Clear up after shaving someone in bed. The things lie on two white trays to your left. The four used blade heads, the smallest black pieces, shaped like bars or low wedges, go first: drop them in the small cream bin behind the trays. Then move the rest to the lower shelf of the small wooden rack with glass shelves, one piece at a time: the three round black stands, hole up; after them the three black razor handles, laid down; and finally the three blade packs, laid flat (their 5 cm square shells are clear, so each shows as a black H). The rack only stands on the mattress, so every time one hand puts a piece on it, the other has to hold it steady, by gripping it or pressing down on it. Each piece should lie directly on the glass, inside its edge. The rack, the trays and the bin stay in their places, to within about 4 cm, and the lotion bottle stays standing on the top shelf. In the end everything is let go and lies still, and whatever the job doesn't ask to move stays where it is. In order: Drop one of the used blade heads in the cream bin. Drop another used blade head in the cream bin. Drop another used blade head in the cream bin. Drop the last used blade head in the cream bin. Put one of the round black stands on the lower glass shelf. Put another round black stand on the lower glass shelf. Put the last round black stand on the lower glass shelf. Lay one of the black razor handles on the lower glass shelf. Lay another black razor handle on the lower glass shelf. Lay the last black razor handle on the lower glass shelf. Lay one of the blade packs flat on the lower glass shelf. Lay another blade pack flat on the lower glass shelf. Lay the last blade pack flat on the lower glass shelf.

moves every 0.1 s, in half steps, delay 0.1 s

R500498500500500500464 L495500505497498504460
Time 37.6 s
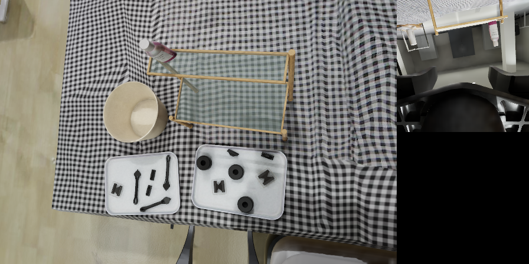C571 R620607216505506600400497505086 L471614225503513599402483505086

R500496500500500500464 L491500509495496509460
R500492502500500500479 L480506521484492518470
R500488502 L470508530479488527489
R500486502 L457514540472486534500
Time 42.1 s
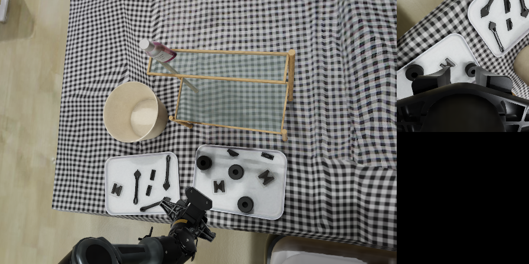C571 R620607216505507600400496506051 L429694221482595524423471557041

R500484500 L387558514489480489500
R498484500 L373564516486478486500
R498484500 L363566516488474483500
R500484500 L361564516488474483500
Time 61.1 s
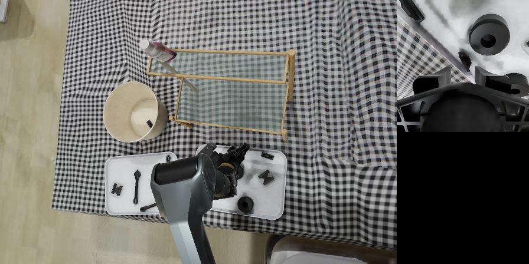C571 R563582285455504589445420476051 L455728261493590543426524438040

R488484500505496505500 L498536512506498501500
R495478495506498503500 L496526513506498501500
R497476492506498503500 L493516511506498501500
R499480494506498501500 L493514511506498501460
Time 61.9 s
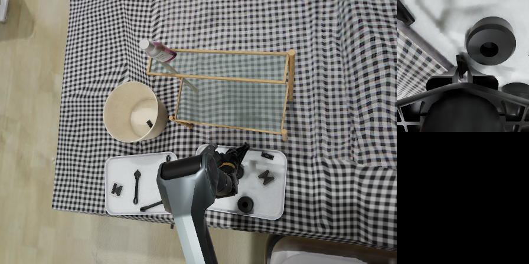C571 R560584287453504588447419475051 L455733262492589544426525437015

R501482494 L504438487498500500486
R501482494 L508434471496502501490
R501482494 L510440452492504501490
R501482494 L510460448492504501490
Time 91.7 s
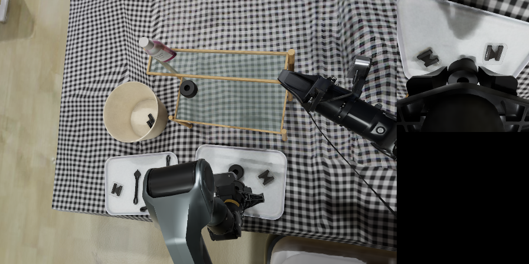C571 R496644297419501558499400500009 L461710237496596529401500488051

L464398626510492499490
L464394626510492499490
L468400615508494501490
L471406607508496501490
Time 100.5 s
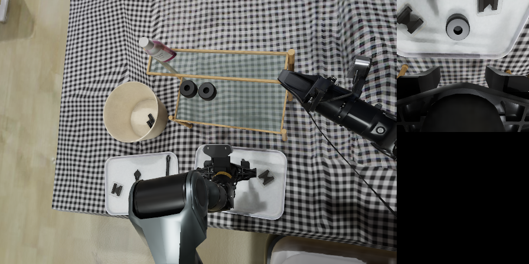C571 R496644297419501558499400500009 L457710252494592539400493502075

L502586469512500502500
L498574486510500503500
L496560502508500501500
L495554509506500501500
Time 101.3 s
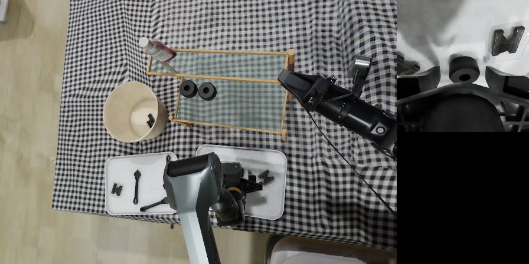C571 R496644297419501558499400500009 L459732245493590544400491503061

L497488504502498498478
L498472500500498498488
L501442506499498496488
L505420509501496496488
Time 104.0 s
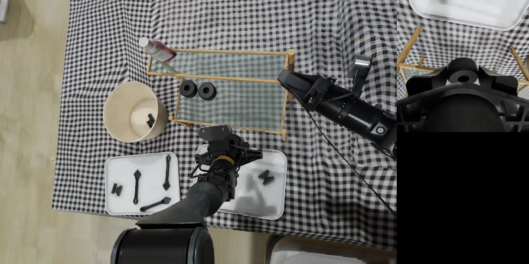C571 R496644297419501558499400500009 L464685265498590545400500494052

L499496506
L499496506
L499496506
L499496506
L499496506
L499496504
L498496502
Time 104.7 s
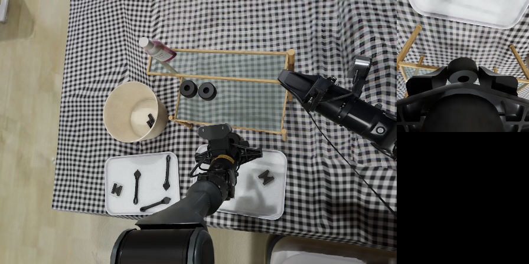C571 R496644297419501558499400500009 L464685265498589545400500494052

hold
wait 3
L498504516
L496506533
L494508575
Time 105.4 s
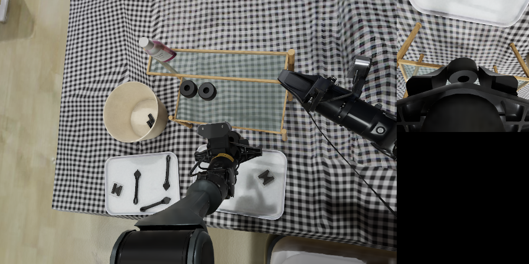C571 R496644297419501558499400500009 L463684267498589546400500494052

L490512608500500500490
L488508629502500500490
L489504634
L491498618502498500490
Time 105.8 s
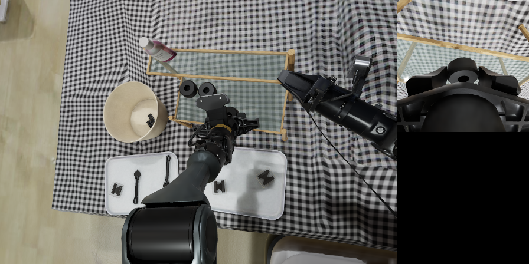C571 R496644297419501558499400500009 L462686286498588547400500494052

L491494602
L493494567
L495496543
L497494525504498499490
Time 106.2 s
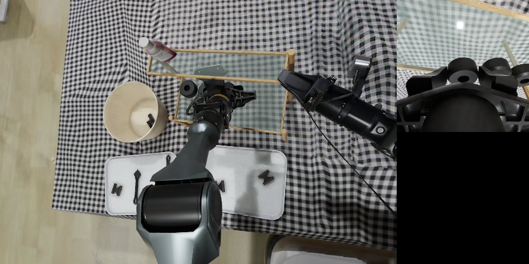C571 R496644297419501558499400500009 L461687302497588547400500494052

L498492518506498499490
L498488514506498499514
L498484514506500499508
L498482516508500499500
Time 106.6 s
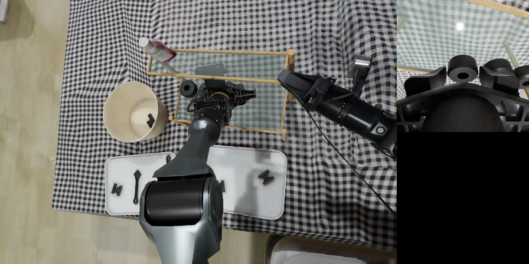C571 R496644297419501558499400500009 L461688303497588546400500494061

L498484514506500499500
L498484512506498499500
L498484512506498501500
L497486510
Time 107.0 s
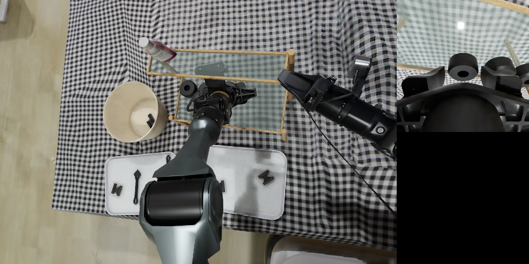C571 R496644297419501558499400500009 L461688303498588547400501494060

L497482506
L498478502506500499500
L502482471
L503484443504500499500
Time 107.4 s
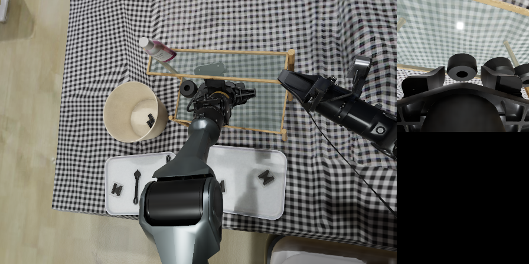C571 R496644297419501558499400500009 L461688302497588547400501494060

L505488399
L505492368502500502500
L500498357502502504500
L492502358501504506500
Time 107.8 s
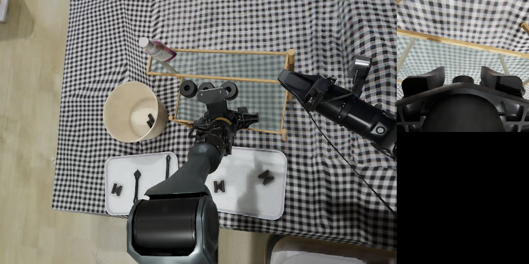C571 R496644297419501558499400500009 L462688284498589545400500494060

L461518372498506512500
L437536383494510517500
L404552393489516524500
L384562398483520528500
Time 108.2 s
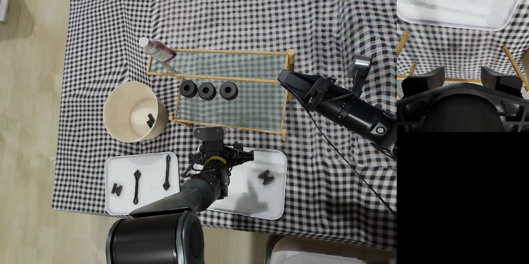C571 R496644297419501558499400500009 L453691261493590543400492499060

L372570397480524531476
L370572400478524531476
L372572395475524527488
L374572395473524524500
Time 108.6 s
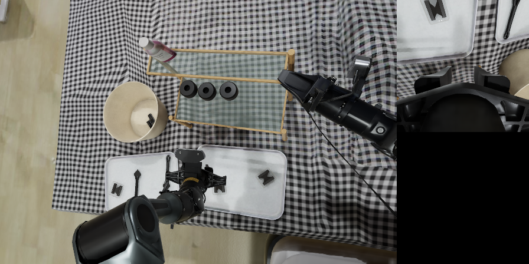C571 R496644297419501558499400500009 L431701245483592535404477513036

L385566404474520517500
L400560410475518513500
L433546430479514507500
L463536448482512502500
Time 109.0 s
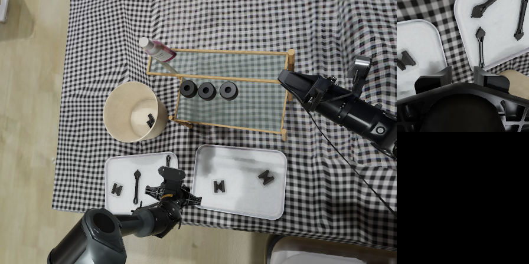C571 R496644297419501558499400500009 L413709233476593527407470523036

L488524471490508499500
L502516484
L508512487
L513510488
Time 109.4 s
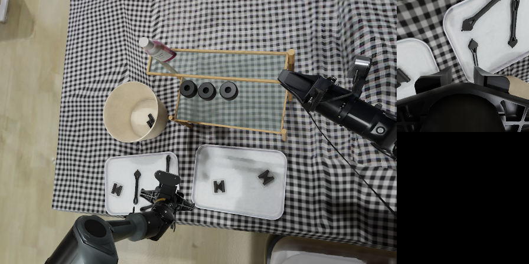C571 R496644297419501558499400500009 L408711230475594525409468528036

L515510488
L514512486
L515512488
L514512486
L514512486
L515512488
L514512486
L514510486
L515512488
L515512488
L514512486
L496514488495496495500
L477518491495496495500
L436528492493488491500
L404536492491482489500
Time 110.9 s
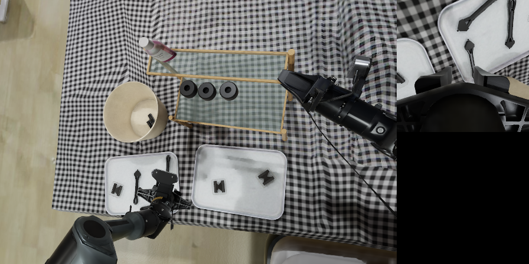C571 R496644297419501558499400500009 L402712231475594524408469525036

L370542492490476485500
L350546493490472481500
L356544490489472479500
L369538488491474479500
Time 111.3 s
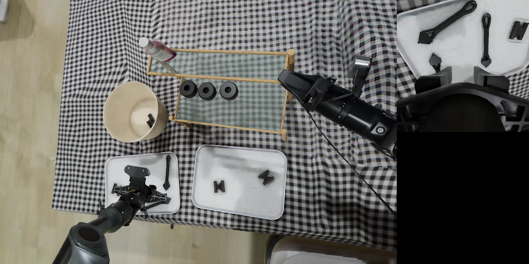C571 R496644297419501558499400500009 L379719233476595518405473514036

L410540489494480483500
L445542493494486487500
L479548495496492488500
L498550496497494492500
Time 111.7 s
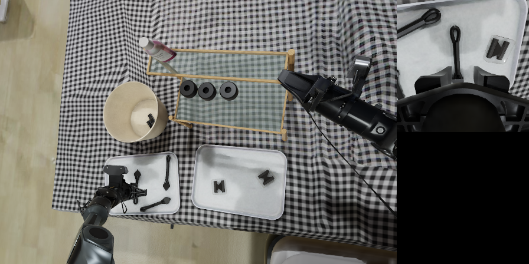C571 R496644297419501558499400500009 L362726232480597514402479505036

L505538495497498494500
L505524495
L502508498499500496464
L500500498500500498464
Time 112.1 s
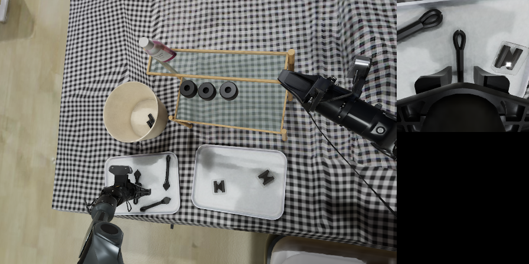C571 R496644297419501558499400500009 L362734232482598512402481505020

L496478501500500498480
L494460501502498500490
L505438505500500500490
L515418510500502500490
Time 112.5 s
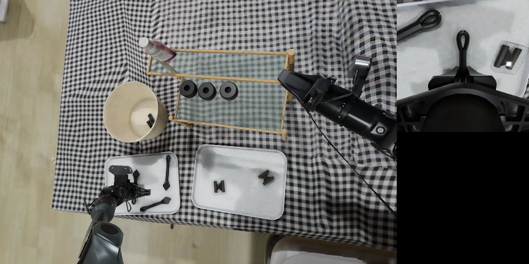C571 R496644297419501558499400500009 L363732231482598512402481506011

L549422518500508500490
L578434526500516500490
L619444535500524498490
L648446539500530498490
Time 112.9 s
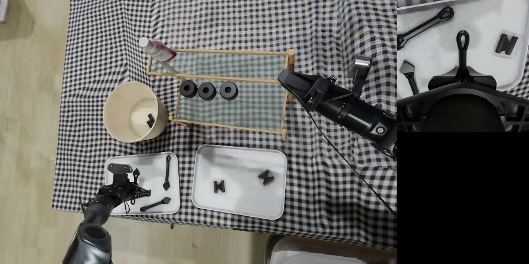C571 R496644297419501558499400500009 L371722233483598513402481511011

L663444544500532498490
L667444543502530498490
L669442541502528498490
L670444537499528496490
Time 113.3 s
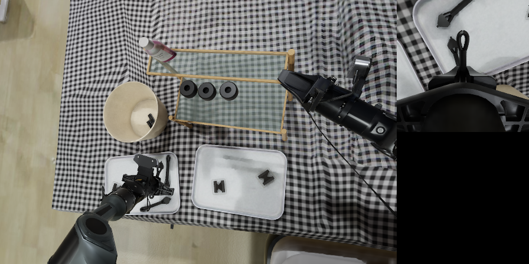C571 R496644297419501558499400500009 L397713240486598516406482530011

L670446535499530494490
L669446531499530494490
L670448525497530492490
L672448520495532493490
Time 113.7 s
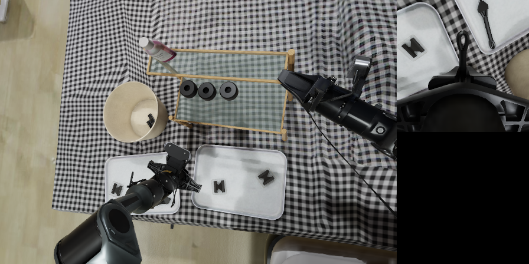C571 R496644297419501558499400500009 L423702247491598519413483546011

L672448520495532493490
L672448518495530493490
L657454514493526493490
L641458514493522493490
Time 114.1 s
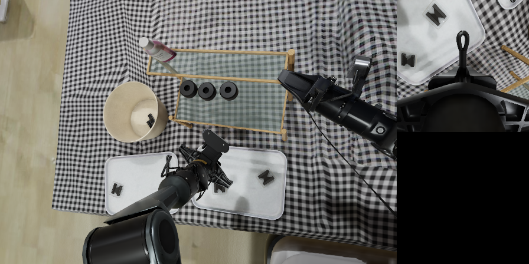C571 R496644297419501558499400500009 L450692255496597523425482563011

L601472503491514495490
L570482497492510497490
L533492494494506499490
L513500490
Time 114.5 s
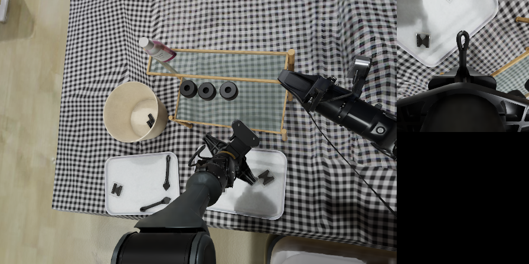C571 R496644297419501558499400500009 L465686259500597523431484570011

L504504487
L504506485
L504506485
L504506485
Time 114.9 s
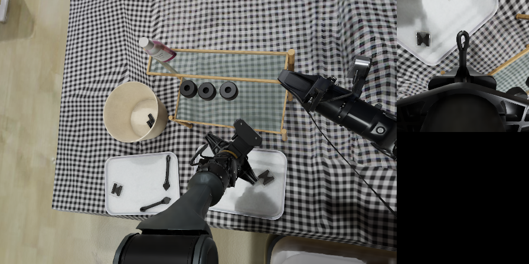C571 R496644297419501558499400500009 L466686259501597523432484571011

L504506485
L504506485
L504506485
L502506488
L503504490
L501504494
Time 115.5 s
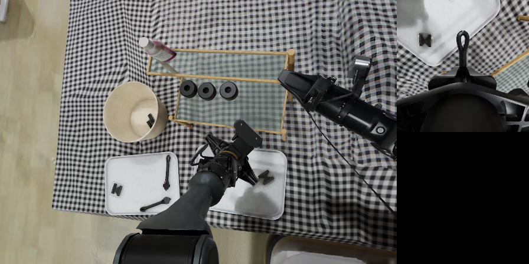C571 R496644297419501558499400500009 L466686258501598521431485571011

L501504494
L501502494
L501504494
L501504494
L501502494
L501502494
L501504494
L501504494
L501504494
L502506512
L502508530
L501510574500500500490
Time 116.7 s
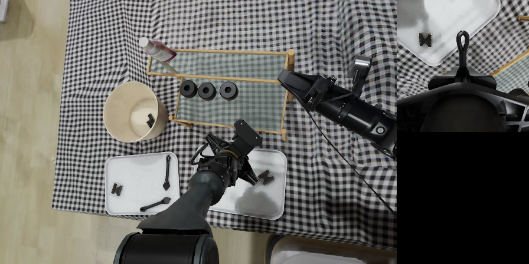C571 R496644297419501558499400500009 L466686259501598521431485571011

L502512609502500500490
L502508629
L501502633502500500490
L501496615
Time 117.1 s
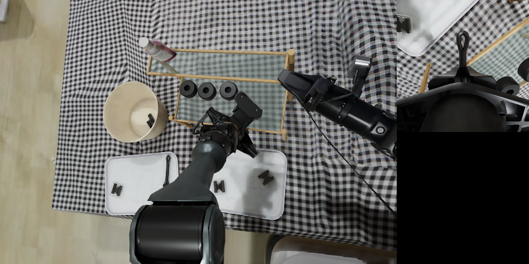C571 R496644297419501558499400500009 L467688278501597523432484572011

L499490601
L500492566502498500490
L499494542
L501494524
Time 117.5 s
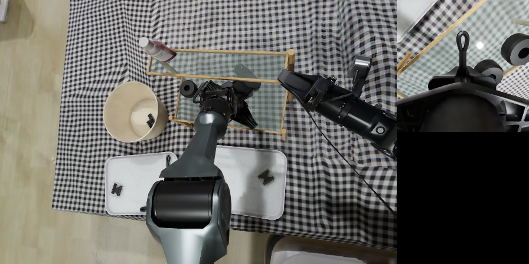C571 R496644297419501558499400500009 L466689293501597522432484572011

L501492520506498499490
L500488516506498499514
L500486516506498499508
L500484516506498499505
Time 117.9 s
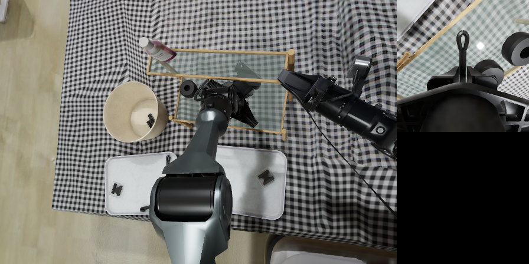C571 R496644297419501558499400500009 L467691294501598522432485572017

L500484516506498499500
L500484514506498499500
L500484512506498499500
L500484512506500499500
